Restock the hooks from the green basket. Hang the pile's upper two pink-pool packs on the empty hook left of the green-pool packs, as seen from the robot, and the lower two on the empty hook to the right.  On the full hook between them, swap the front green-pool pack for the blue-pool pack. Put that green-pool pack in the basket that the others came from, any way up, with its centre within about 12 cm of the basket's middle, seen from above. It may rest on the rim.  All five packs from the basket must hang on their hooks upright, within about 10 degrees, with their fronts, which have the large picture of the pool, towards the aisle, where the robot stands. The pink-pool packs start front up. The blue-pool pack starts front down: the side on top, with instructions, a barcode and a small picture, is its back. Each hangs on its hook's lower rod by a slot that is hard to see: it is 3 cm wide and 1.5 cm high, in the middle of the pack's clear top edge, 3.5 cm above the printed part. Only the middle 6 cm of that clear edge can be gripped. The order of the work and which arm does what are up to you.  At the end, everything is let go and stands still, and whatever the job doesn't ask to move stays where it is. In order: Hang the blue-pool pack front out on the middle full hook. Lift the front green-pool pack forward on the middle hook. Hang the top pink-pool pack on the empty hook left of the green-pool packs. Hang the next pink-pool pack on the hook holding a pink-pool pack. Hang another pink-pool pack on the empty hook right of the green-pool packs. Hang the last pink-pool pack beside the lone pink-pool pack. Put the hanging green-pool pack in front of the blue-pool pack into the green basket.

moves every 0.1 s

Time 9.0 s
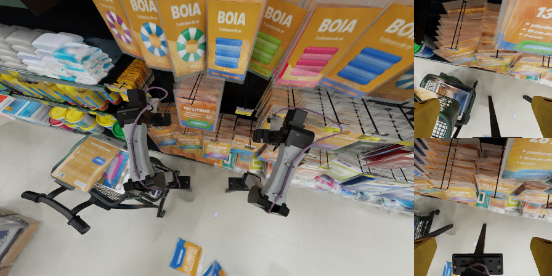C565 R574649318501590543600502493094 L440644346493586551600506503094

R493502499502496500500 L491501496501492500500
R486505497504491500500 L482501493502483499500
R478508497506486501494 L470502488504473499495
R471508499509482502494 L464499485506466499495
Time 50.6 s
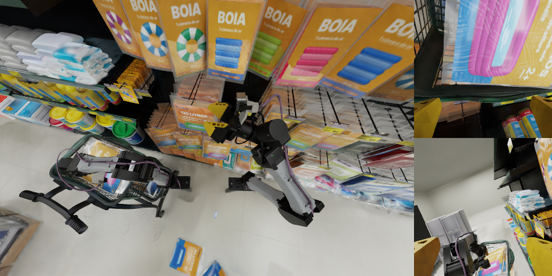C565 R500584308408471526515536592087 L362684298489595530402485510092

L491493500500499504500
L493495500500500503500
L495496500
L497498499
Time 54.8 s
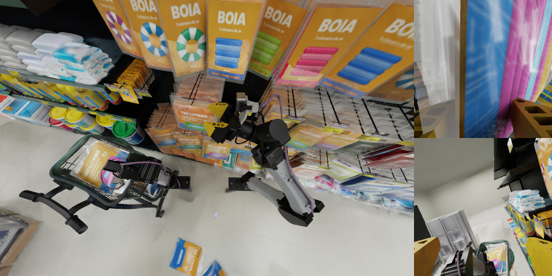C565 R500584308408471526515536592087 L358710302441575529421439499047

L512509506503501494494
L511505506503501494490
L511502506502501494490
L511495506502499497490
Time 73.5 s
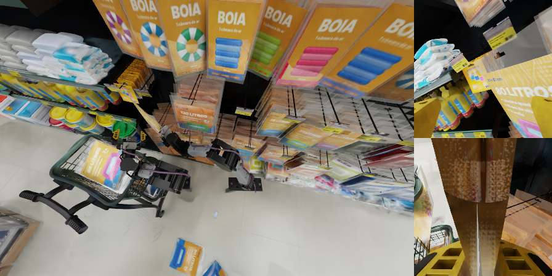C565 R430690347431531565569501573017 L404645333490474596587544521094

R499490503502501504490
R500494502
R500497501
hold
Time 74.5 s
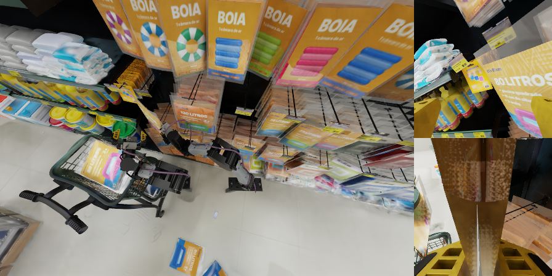C565 R431687352431527567571503571017 L405645333490474596587544521094

R503500518498496503490
R501501517497495503490
R499503514497494503490
R498503513497494502490
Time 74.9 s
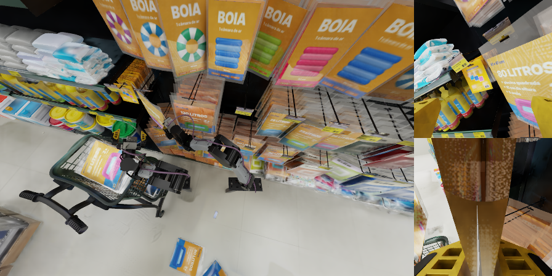C565 R433686360430525567570506571017 L405645333490474596587544521094

R498503511498494502490
R498503510498495501490
R501504513498497501490
R503504516
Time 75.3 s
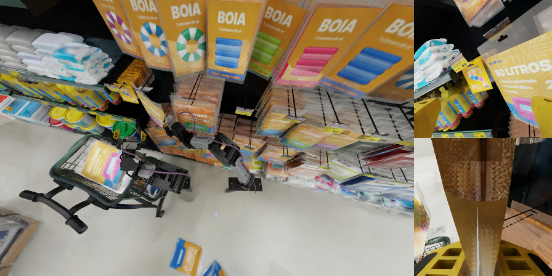C565 R432685363427524564567507574017 L405645333490474596587544521094

R504509515
R505513513
R506517511497501500490
R506521510497502500490
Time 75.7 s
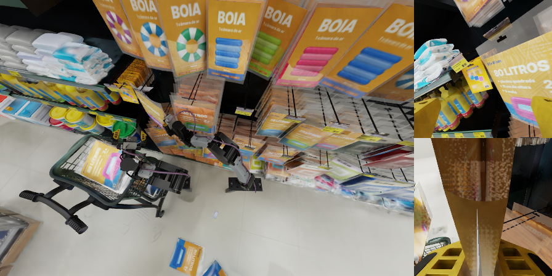C565 R432686364425523562565506576017 L405645333490474596587544521094

R507524510496502499490
R508527509496503499490
R509525514495503498490
R511522518495504498490
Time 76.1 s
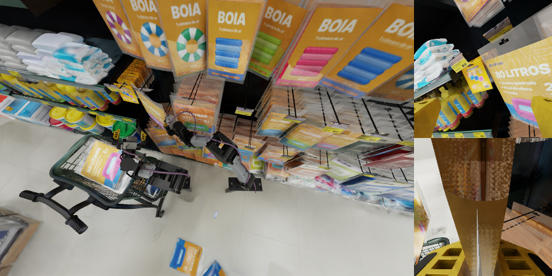C565 R432689367426523563566507575017 L405645333490474596587544521094

R512517523497505497490
R508509521498504498490
R504503519500503498490
R503504518500504497490
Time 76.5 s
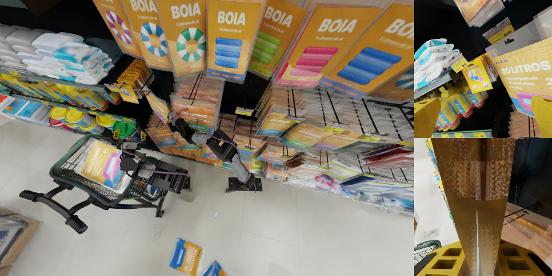C565 R435690374430523567570506571017 L405645333490474596587544521094

R504506517500504496490
R506509518499505495490
R506509513499503495490
R506509509499502495490
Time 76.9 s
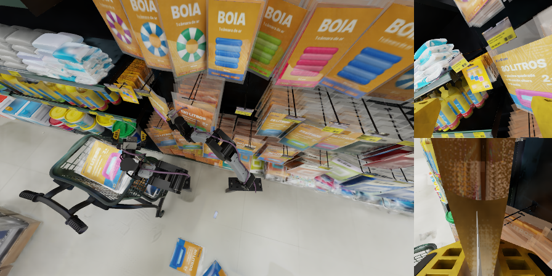C565 R435690378432523569572505569017 L405645333490474596587544521094

R506509507499502496490
R506509507499502496490
R506509507499502496490
R506509506499502497490
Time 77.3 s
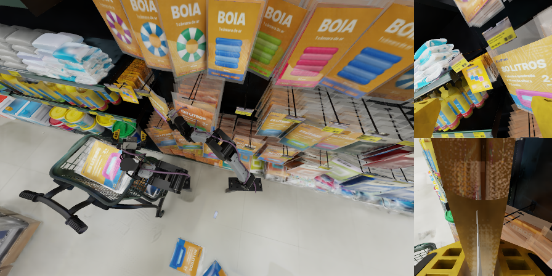C565 R435690378432524569572505569017 L405645333490474596587544521094

R505508506499501497490
R505508505
R505507505
R505507504
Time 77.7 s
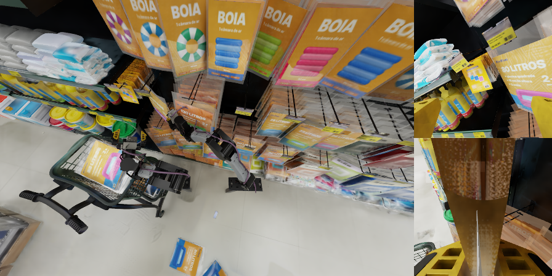C565 R435690378432524570572504569017 L405645333490474596587544521094

R504507503
R504507503
R504506502
R503506502499501499516 L483505498498495494500
R502506501499501499516 L467510496497491487500
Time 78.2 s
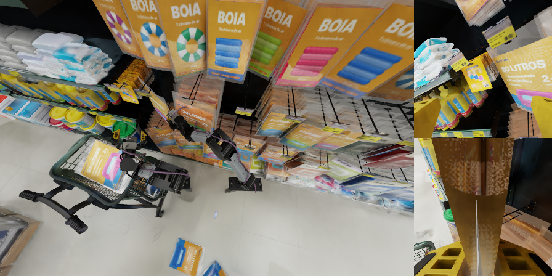C565 R435690379432524569572504569024 L403646333489475596588542521094

R507505494497501498517 L447516493495486480500
R516510488495502494500 L433517490495482476500
R524516478493502491500 L423520487494479473500
R532517470491502489500 L419524485493478470500
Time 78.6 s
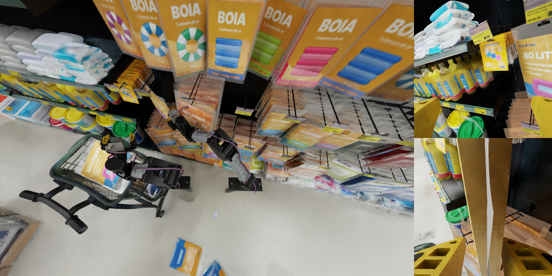C565 R438689377432524569572505569034 L384651330468486594592521534094

R533507462490501490500 L417529482492476468500
R531499455490499491500 L417532479490476467500
R528481445490496495508 L419536475489475465500
R526469437489493498508 L421539473487475465500
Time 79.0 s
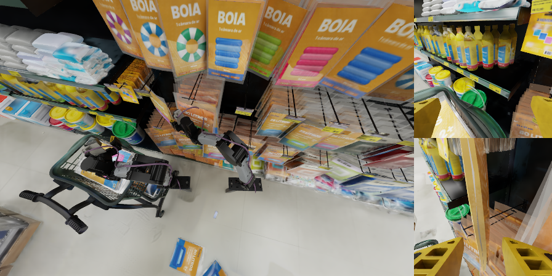C565 R448678370433524570573506568040 L357659325446509584584496555094

R523461431489489501509 L425542470486475464500
R522461428488486503505 L428545468485476464500
R520469426487483503508 L434545465485476465500
R518477426485480502506 L439545464484476465500
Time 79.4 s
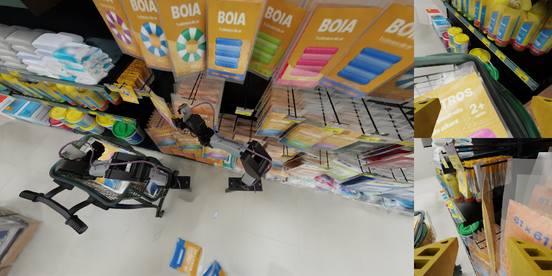C565 R458652359429511569570513570049 L335669318436536568566480572094

R519481429485478502508 L449542465485478468500
R521483432485477502505 L455539466486479471500
R524484435486476502508 L466535469488482475500
R525485439487476502506 L472531472490484478500
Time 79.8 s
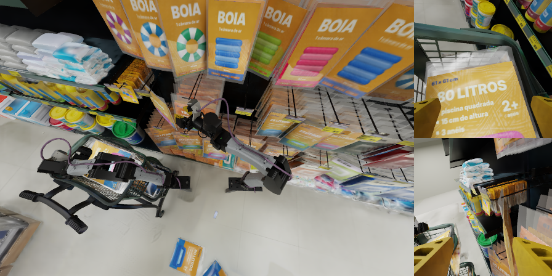C565 R469625343418496558555523580061 L316681308438564546542477588094

R525486441487476502508 L485522480493489484500
R524488441487476501505 L495513487496493490500
R524487442487476501508 L501506493498496495500
R525484444488477501506 L499501496
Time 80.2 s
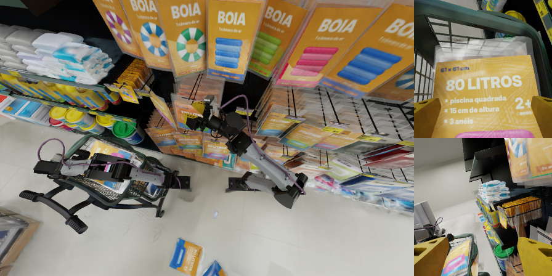C565 R483606331413482546541528587070 L314686305443573538533478592094

R525480446489478502508 L497498497
R524479447489479502505 L497497498
R519485450488479501508 L497497498
R515491456488480499506 L496497499
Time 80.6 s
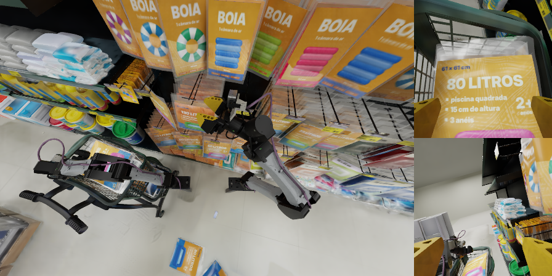C565 R497585317412467535527527592080 L314686304443573538532478592094

R509501464487482497508 L497497499
R505507470486484496505 L497498500
R495519481485486493500
R488528490484487491500
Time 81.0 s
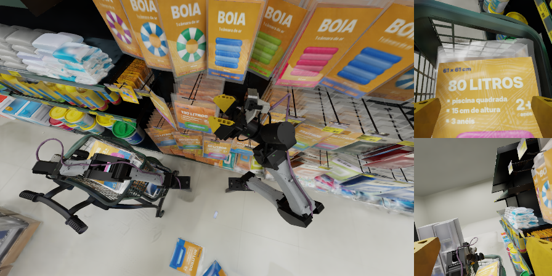C565 R504576309413460529520525595086 L313685304442572537532478592094

R482535497484489489500
R482537500485490489500
R481537502485491489500
R482536502485491489500
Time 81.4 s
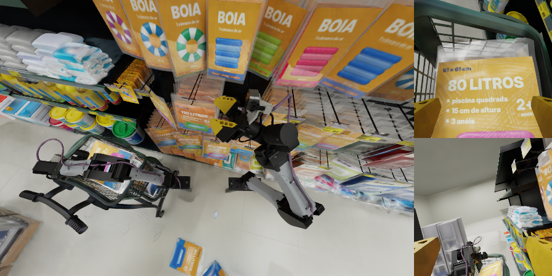C565 R504576306412461526516527595086 L313685304442573537532478592094

R483535503486493490500
R486531505488495491500
R489525506490497493500
R495516505494499495500
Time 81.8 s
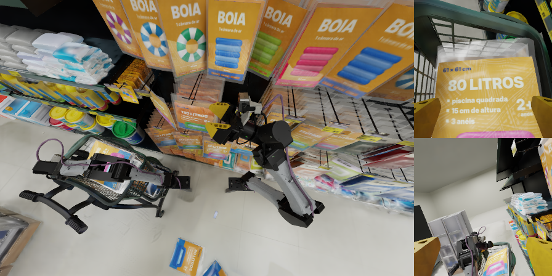C565 R501582306408469525513534593087 L313685304442573537532478592094

R497508503497500498500
R499504502
hold
hold
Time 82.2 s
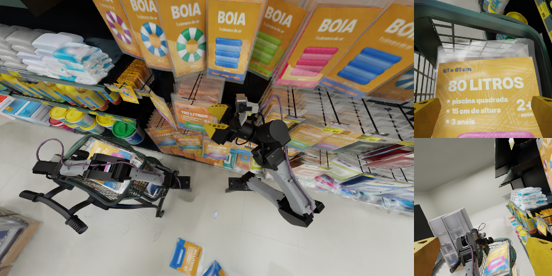C565 R500585307407472525514537592087 L313685304442572537532478592094

R501498500
R501498500
R501498500
R501497500
R501497500
R501497500
R501497500
R501497500
R501498500
hold
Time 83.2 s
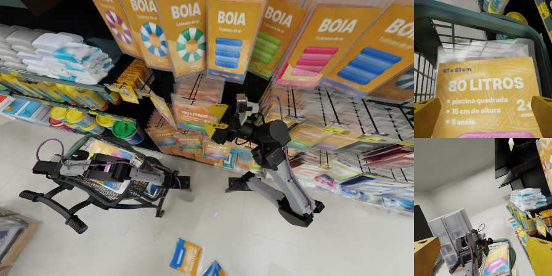C565 R500584307408471525514537592087 L313685304442572537532478592094

hold
hold
hold
L490507506501500499485
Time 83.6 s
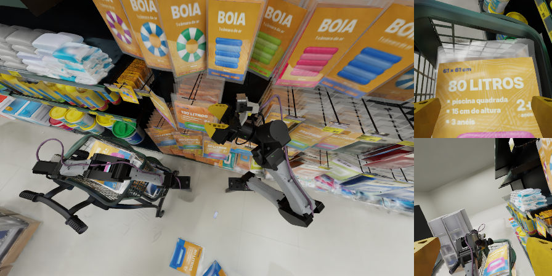C565 R500584307408471525514536592087 L313685304442572537532478592091

L480515512501500498485
L469524520502500497479
L466532525502499496487
L463535530502499495480
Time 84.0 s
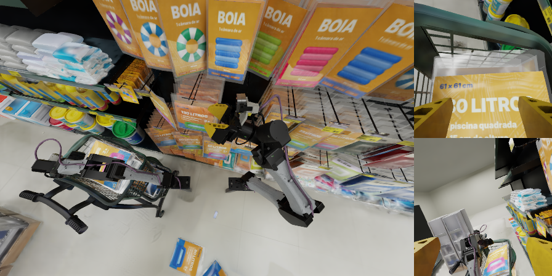C565 R500584307408471525514536592087 L303691307442572538531476592067

L460535531501498495486
L465536525500498495476
L475540519500497495483
L489542513499498494480
